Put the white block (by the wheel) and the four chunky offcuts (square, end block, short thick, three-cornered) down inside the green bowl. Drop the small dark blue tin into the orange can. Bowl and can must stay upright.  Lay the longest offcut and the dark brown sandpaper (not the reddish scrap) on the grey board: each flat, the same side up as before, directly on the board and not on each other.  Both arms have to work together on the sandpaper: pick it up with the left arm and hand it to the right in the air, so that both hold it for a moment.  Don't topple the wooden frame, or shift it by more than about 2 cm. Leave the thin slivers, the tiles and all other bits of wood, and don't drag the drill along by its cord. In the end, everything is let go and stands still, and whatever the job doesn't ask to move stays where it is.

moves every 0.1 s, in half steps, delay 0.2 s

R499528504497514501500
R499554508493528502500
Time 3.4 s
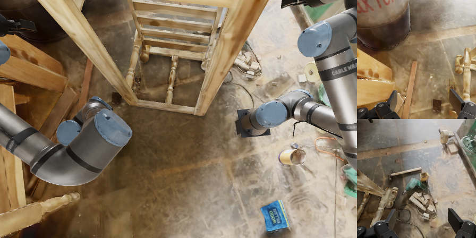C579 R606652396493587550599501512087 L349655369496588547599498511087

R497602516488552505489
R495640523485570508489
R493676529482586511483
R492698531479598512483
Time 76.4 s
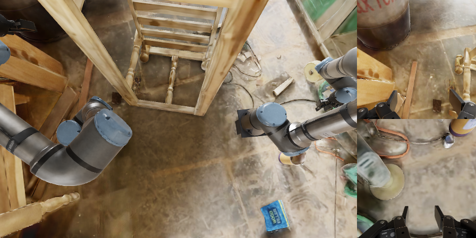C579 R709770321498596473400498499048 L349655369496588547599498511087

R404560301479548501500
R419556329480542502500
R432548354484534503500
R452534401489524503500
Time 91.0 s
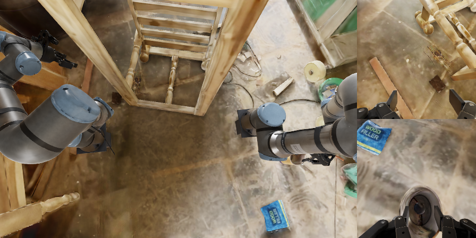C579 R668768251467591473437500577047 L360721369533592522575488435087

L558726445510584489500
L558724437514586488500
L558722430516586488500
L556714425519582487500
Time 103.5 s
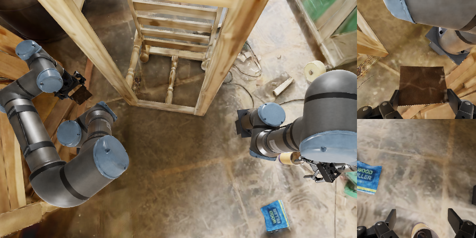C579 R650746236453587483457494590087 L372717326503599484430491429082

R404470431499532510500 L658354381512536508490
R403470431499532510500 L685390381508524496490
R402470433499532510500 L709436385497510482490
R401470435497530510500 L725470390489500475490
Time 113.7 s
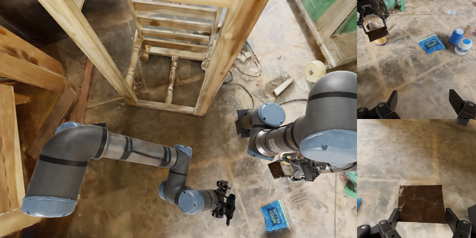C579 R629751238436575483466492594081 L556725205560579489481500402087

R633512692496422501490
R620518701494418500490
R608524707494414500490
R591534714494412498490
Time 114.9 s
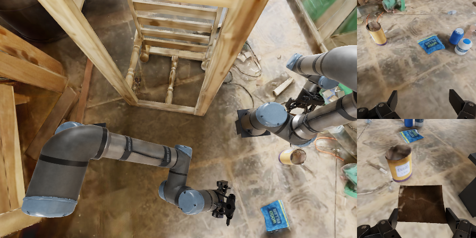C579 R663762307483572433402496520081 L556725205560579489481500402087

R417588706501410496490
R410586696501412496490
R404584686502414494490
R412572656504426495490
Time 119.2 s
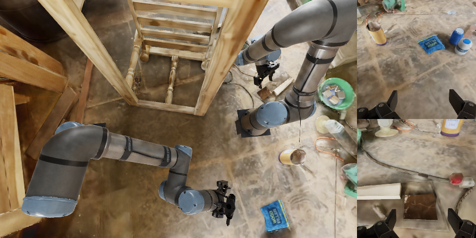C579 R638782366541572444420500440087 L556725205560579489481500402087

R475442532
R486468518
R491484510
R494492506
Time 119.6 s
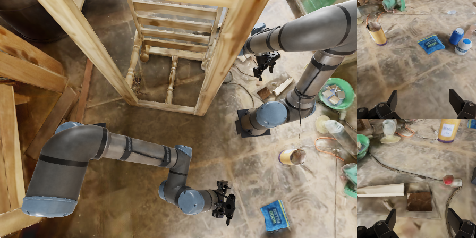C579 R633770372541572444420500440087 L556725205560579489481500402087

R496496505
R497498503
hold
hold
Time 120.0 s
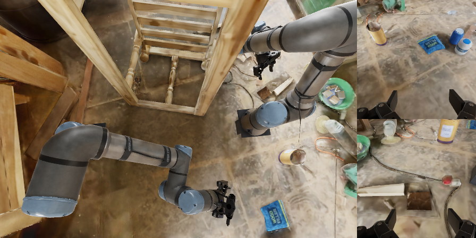C579 R633769373541572444420500440087 L556725205560579489481500402087

hold
hold
hold
hold
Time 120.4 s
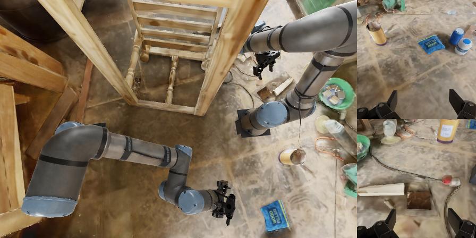C579 R632768373541572444420500440087 L556725205560579489481500402087

hold
hold
hold
hold
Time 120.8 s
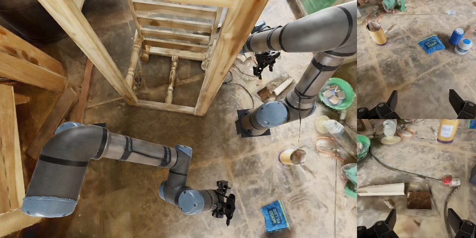C579 R632768374541572444420500440087 L556725205560579489481500402087

hold
hold
hold
hold
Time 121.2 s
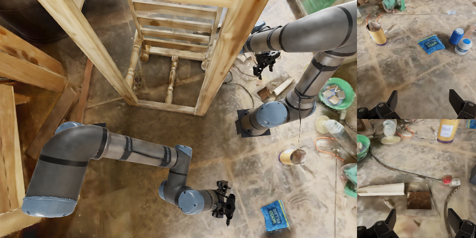C579 R632769373541572444420500440087 L556725205560579489481500402087

done
